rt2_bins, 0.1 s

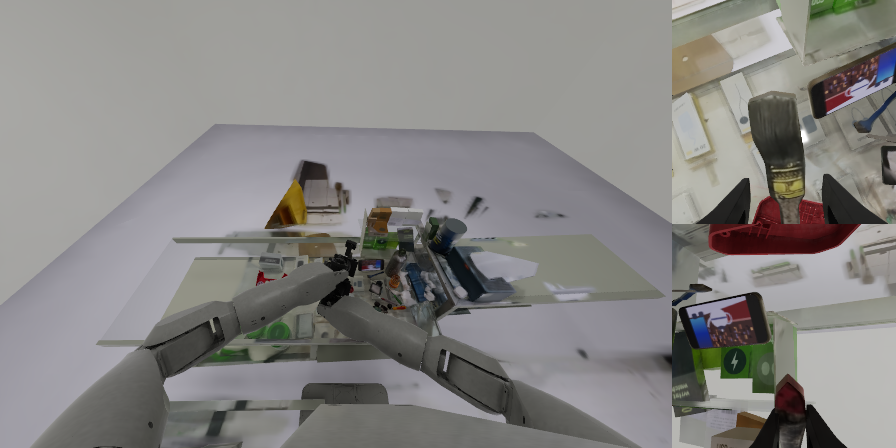R 542 20 130, 74 -32 -59, 39 92 -1, 15. L 590 3 185, 58 -25 -78, -39 -92 0, 37. Base. Camera 159 61 941, 66 0 -75, 0 -100 1

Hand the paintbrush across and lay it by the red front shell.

0 128 128 128 128 128 128 255 129 128 125 128 128 128 149 128 128 128
